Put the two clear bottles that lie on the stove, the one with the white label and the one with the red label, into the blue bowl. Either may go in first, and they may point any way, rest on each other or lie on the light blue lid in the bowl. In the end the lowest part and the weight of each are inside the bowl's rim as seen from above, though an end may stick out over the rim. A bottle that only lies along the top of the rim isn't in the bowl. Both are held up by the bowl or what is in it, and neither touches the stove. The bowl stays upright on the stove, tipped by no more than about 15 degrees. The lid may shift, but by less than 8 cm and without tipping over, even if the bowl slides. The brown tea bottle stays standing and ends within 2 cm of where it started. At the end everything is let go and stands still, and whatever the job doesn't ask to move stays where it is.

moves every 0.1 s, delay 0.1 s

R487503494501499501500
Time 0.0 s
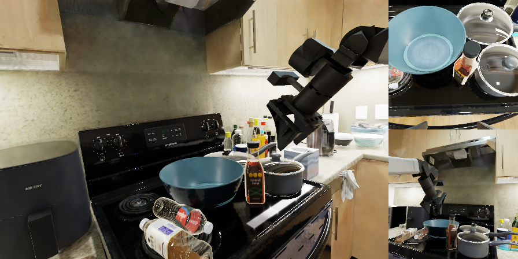C509 R557536375455567560580500560073

R473506488501497501500
R462509483501497502500
R460515482500498501500
R462519484499500500500
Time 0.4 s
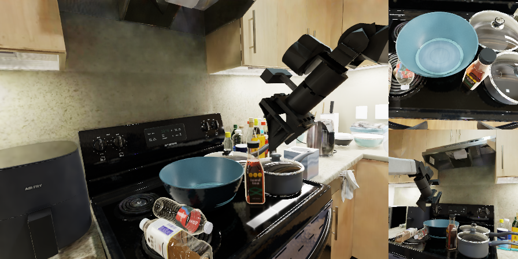C509 R547535370449563559576500565073

R475518492
R474520493499503499500
R470525493499503498500
R462530489498501497500
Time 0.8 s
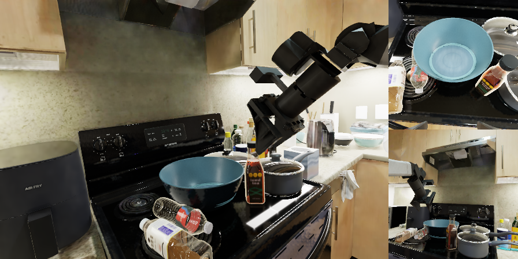C509 R538535365446560559574501568073

R469529492498501497500
R470530495498502497500
R469531494498502497500
R461531490499500497500
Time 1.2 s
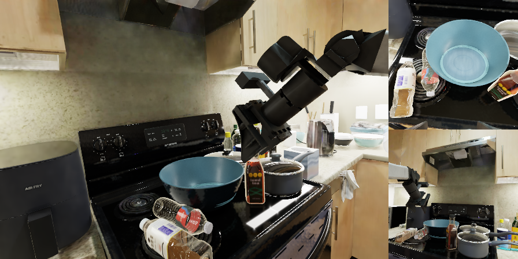C509 R528537361443558558572501570073

R468531491498500497500
R469532492498501497500
R468532492499502497500
R461535489500501497500
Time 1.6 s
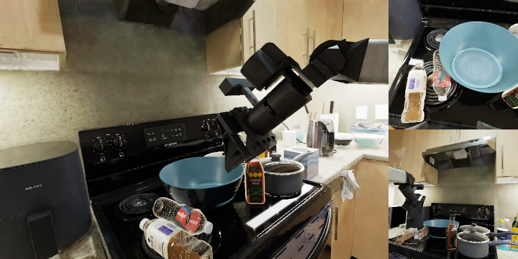C509 R518540357440557556569501572073

R469533491499500496500
R470534492499501497500
R470534493500501497500
R463537490500501498500
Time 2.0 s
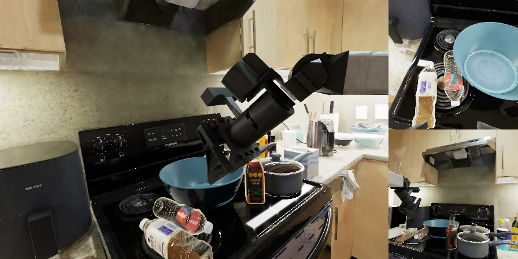C509 R508544353438556555567501574073

R470537489499500496500
R471540490499500496500
R474539493500501497500
R473539493
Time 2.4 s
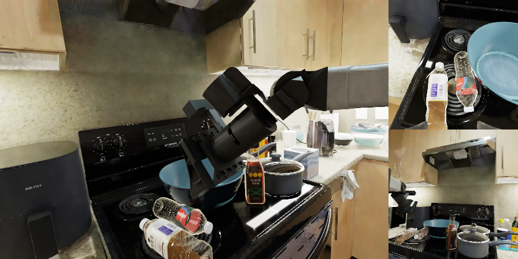C509 R498550349436555554565501576073

R475542492500501497500
R483539495499501496500
R488538497499502495500
R490535498499502495500
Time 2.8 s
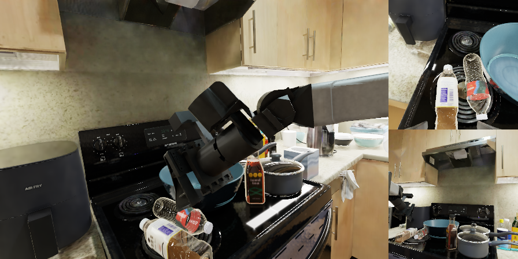C509 R491554346434553553564501577073

R491536497499502495500
R492538496499501495500
R494538496499501494500
R495538496499501494500
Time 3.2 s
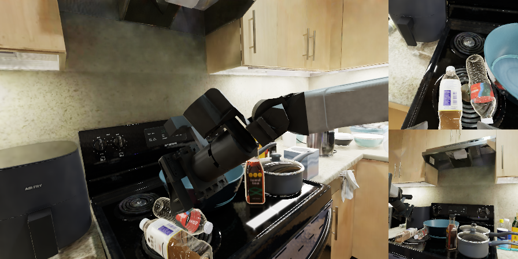C509 R488556346433551554563502577073

R494537497499501494500
R495537496499501494500
R497536497499502493500
R499534497498502493500
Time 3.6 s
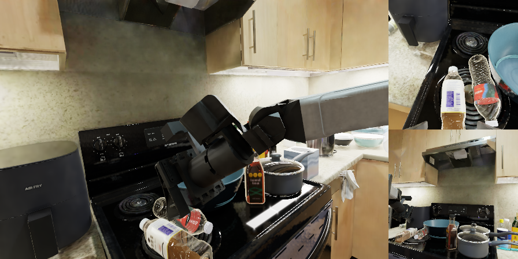C509 R486558345432551554563502578073

R501532498498502493500
R501531499498502493500
R502530499499502493500
R502530499499502493500
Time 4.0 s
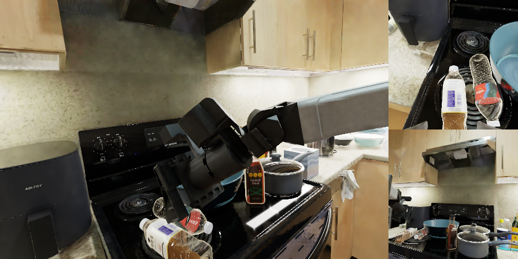C509 R486559345433551554563502577073

R502527498499501494500
R502519498499500496500
R501507499
hold
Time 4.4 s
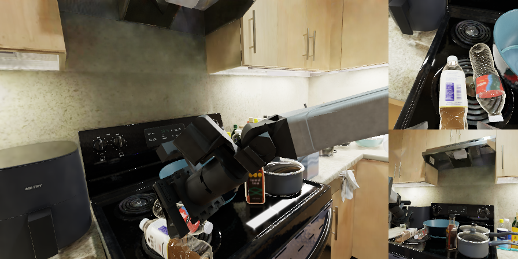C509 R486567345437556554564499577073

R499496500
R499496500
R500497500
R500497500
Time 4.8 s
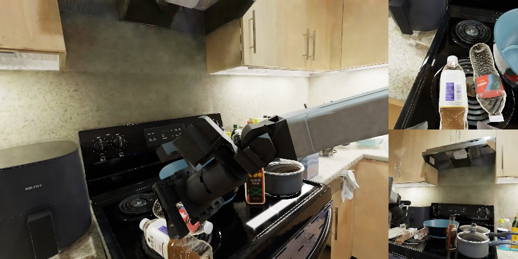C509 R486567345436556554564499577073

R500497500
R501498500
R501498500
R501498500
R501498500
R495506507
R489514514500499500500
R485523518
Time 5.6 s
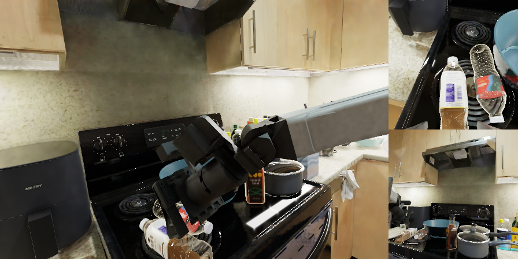C509 R486567345436555554564500577073

R483532518
R486533518499498497500
R489526514499497498500
R490520511500497499500
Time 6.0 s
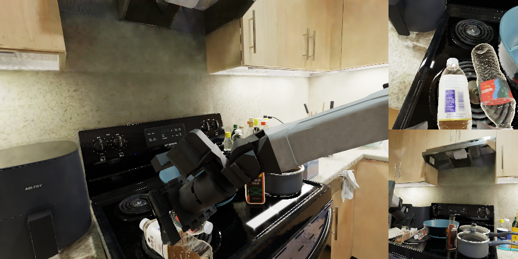C509 R482574349436555555565500576073

R491517509500497499500
R493519509500497498500
R495521509499497497500
R496522509499498497500
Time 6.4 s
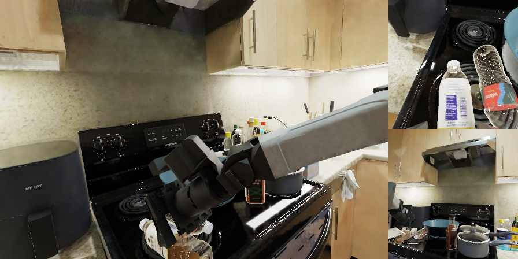C509 R479576350435553555565500576073

R496521509499498497500
R496521509499498497500
R498519508499497497500
R499516507499497497500
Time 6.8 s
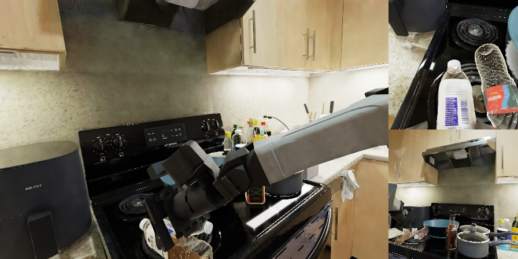C509 R478578351435553555565500576073

R500514506499498497500
R500513505499498497500
R500513505499498497500
R500514505499498496500
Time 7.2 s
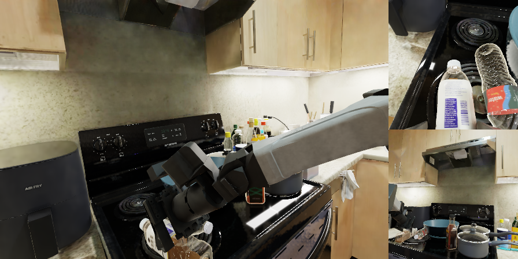C509 R478579352435553554564501576073

R501512504499498497500
R501508503
hold
hold
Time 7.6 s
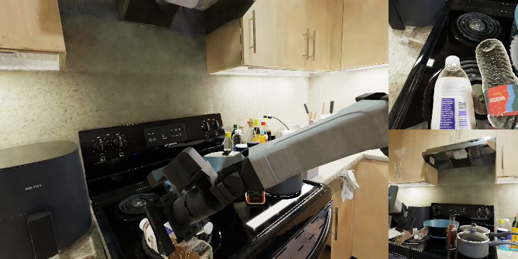C509 R478582353436556553563500577073

hold
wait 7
R500498500
R500498499
R500498499500500500460
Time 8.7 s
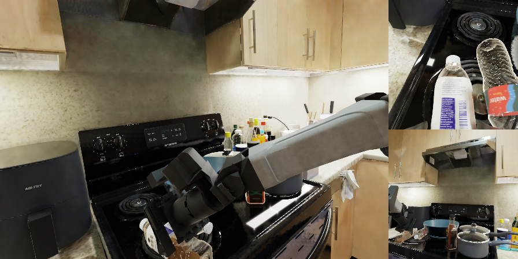C509 R478583353436556552563500578073

R500498499500500500460
R500498499500500500460
R500498499500500500460
R500498499500500500460
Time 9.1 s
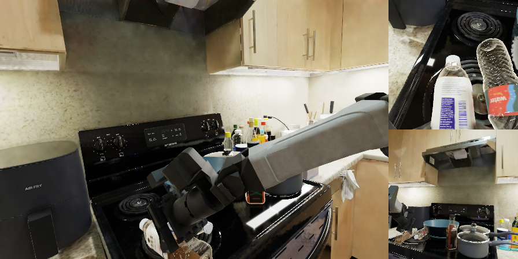C509 R478583353436556552563500578057

R500498499500500500460
R500484498501500501490
R501470498
R502449496502500502490
R503428496503500504490
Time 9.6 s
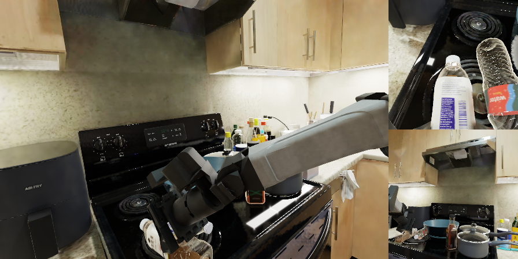C509 R478582353436557552563499578057

R502411496505501507490
R503425496505501507490
R507422494505501506490
R511423495505501504490
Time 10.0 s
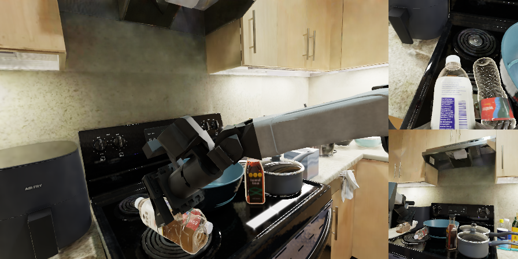C509 R477565352434554553563501578056

R513417498505501503490
R518430512505503503490
R523455525504504501490
R526484531502504496490
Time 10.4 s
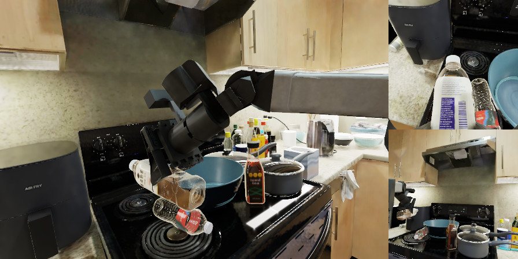C509 R477541352429545554562503579056

R531500541501505493490
R529498544501504497490
R524496541
R521497539501501500490
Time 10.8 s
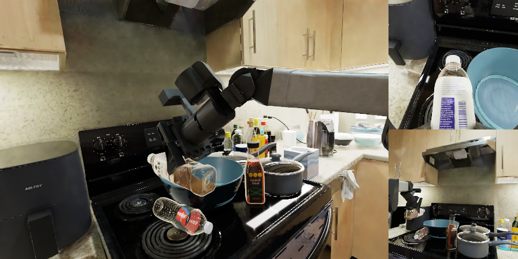C509 R485543365436550559567499574056

R519493538
R517486538503500505490
R516488539503500505490
R516490540503501504490
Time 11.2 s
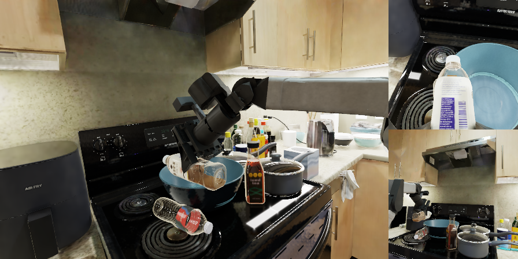C509 R493547378440553559569499572056

R514489540504501504490
R512491541504501504490
R509493540504500504490
R506495537503500504490
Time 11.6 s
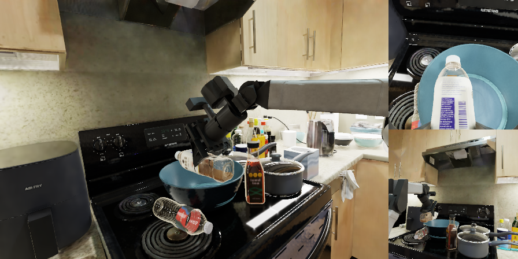C509 R500547390442553561572499569056

R503495533503499504490
R498491524504499504490
R496487520504498505490
R495485518505499505490
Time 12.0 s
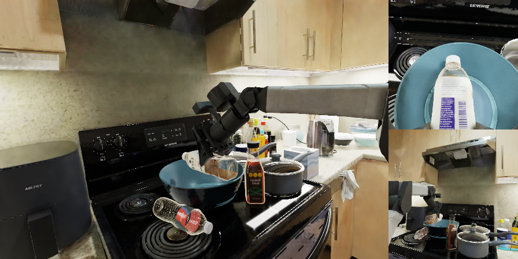C509 R504551398443555561573500568056

R496485519505499505490
R498488520505500504490
R499489520504500504490
R499489519504500504490
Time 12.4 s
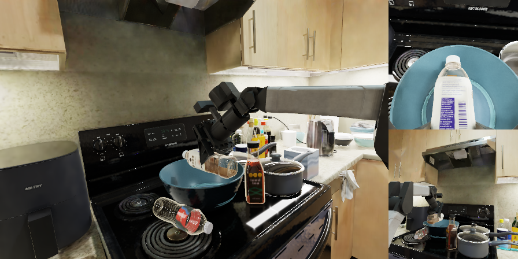C509 R505550400442554561573500569056

R498489518504500504490
R498488517504500504490
R496488514504500504490
R496488512504500503490
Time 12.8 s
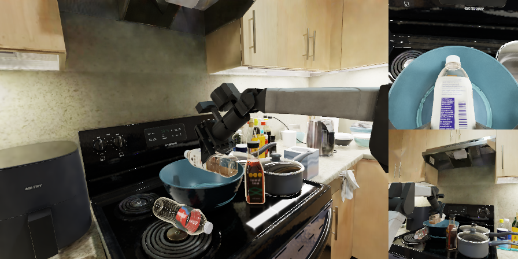C509 R506551403443554562573501568056

R495488510504499503490
R496489509504499503490
R496490508504500503490
R497490509504500503490
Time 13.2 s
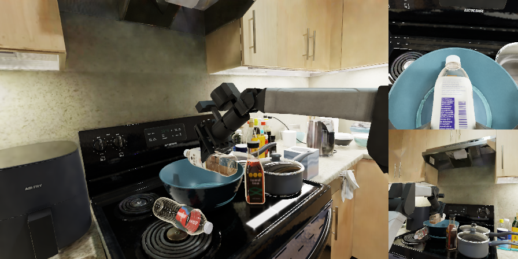C509 R505550404442553562573500568056

R497490508504500503490
R497492507503500502490
R498494505
R498497502
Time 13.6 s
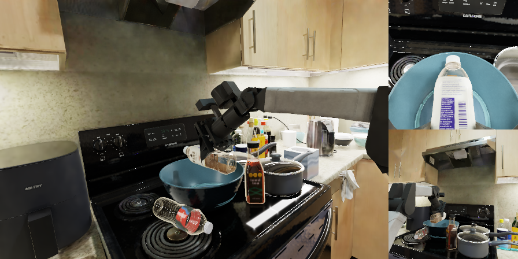C509 R505548406441551563573500568056

hold
R500502499
R500502499
R500502499
R500502499
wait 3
R498512506
R495524514498500499490
R494537519497501498490
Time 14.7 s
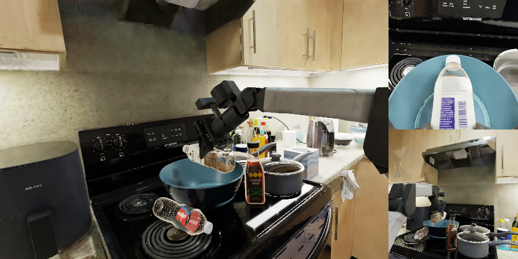C509 R504548407441550563573500568056

R494547521496501496490
R497540517496501497490
R497533511497500498490
R498526508498500499490
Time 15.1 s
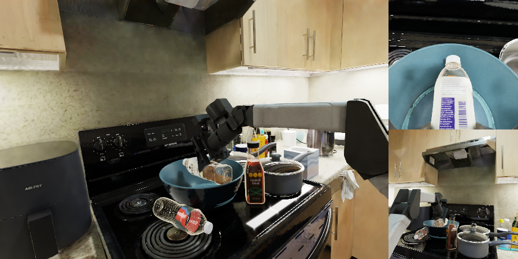C509 R503562412444556561574500568056

R498523506
R499525504498500498490
R501529503497500497490
R502528502497500497490
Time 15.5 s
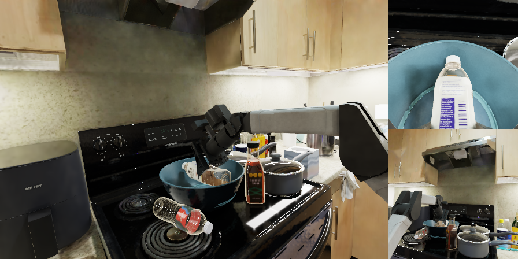C509 R501566414444556561574501568056

R502524501497500497490
R503521501497500498490
R502520501498500498490
R503520501498500498490
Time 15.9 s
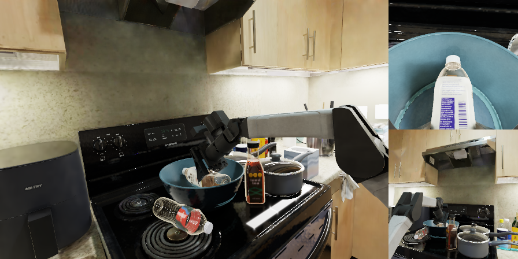C509 R501571414444558560573501568056

R503521501498500498490
R503520500497500497490
R503518500497500498490
R504515499498500498490
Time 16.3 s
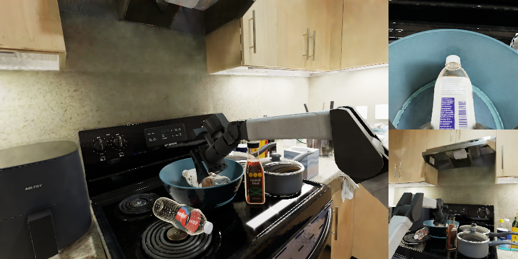C509 R501573415445558559573501568056

R504511499
R504509499
R504508499
R504507499
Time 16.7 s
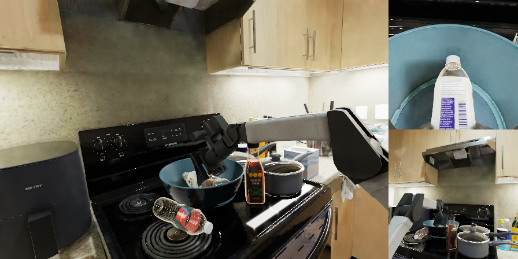C509 R501575415445559559573501568056

R503503499
R502501499
R502500498
R502500498
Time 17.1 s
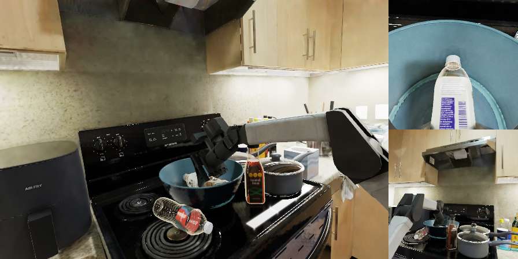C509 R501577415445559559573501568056

R502500498
R502500498
R502500498
R502500498
R502500498
R502500498
R502500498
R502500498499500499519
R502500498499500499519
R502500498499500499518
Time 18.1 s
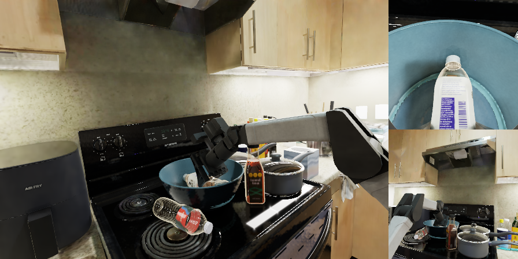C509 R501577415445559559573501568064

R501499499
hold
R500497500
R499496501
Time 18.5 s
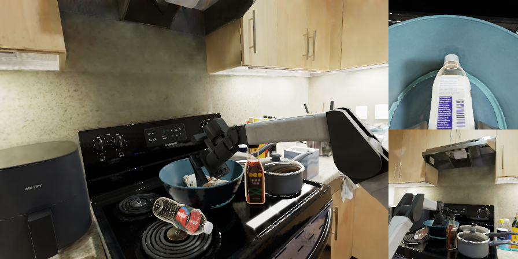C509 R502578414446561558573500568075

R499481500503500503500
R500467499505500505500
R502444498509500508500
R503424496512500510500
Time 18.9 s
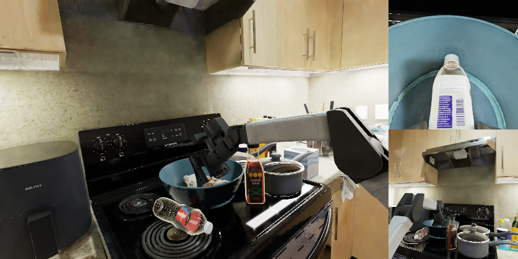C509 R502576414446560558573500568074

R504414489513500511500
R504415482514499511500
R503441470511498506500
R501468460507497502500
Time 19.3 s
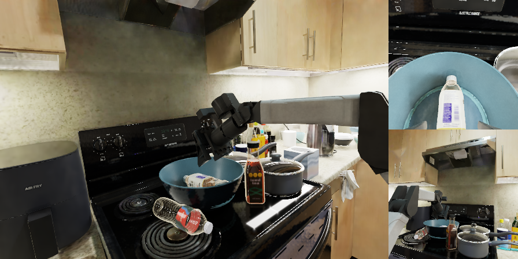C509 R505552411440547564573500568074

R496491454505497498500
R491504453504497497500
R492507456504497497500
R495502459505498498500
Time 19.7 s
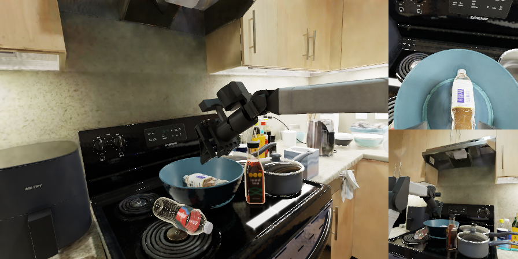C509 R506549395438548562569497572074

R496492476506500501500
R496490476507500502500
R496494472507500502500
R497502462506499500500
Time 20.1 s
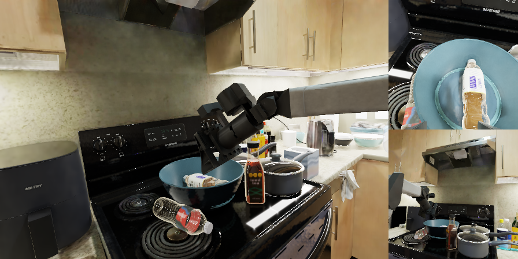C509 R507552384438550560567494574074

R494499471505499500500
R493501474505500501500
R495506475506501501500
R497514468505500500500
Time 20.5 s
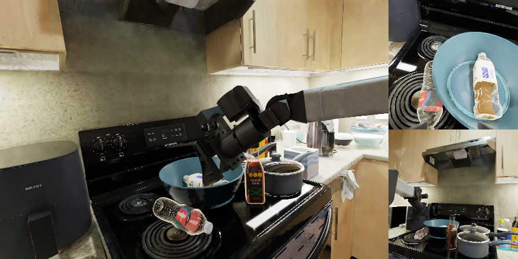C509 R506554373437551558563490577074

R494508475504500501500
R492510480504500502500
R493512486505501504500
R494517485504502503500
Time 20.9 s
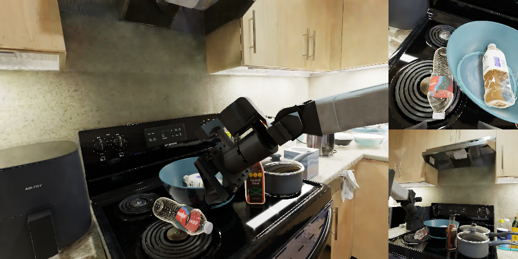C509 R507561364437554557559485579074

R492515484504501503500
R489505489504501505500
R490502494504502506500
R491501498504502506500
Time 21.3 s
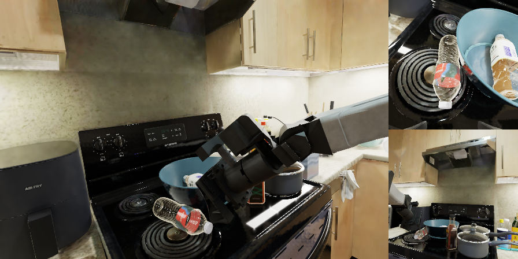C509 R507569359439556556557482580074

R492502498503502506500
R491502496503502506500
R491501496503501506500
R491500496503501505500
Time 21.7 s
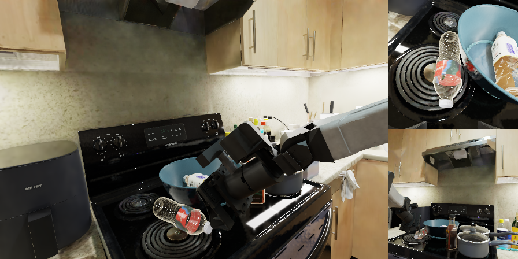C509 R507572359439555557557482580074

R491501496502501505500
R491501496502501505500
R492500497502502505500
R492499497502502505500
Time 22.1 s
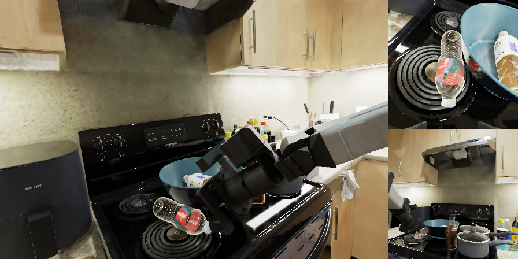C509 R507574358438555556557482580074

R492497498502502505500
R492496498502502505500
R493497498502502504500
R493497498502502504500
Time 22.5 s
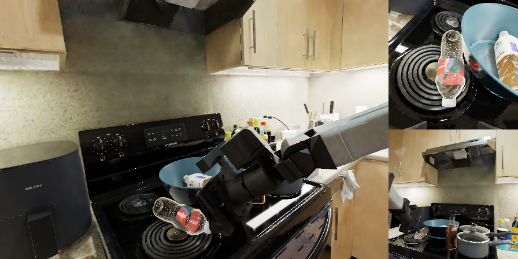C509 R507574358438554557557481580074

R494498498501501504500
R496498499501501503500
R498499501
hold
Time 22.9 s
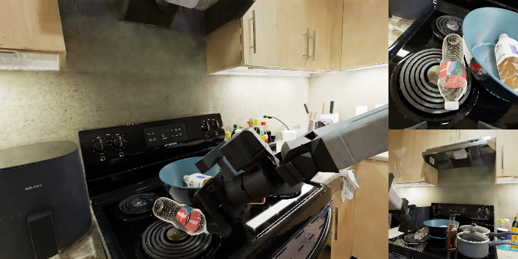C509 R505573357437551558558482579074

hold
hold
hold
hold
R496507504499500499478
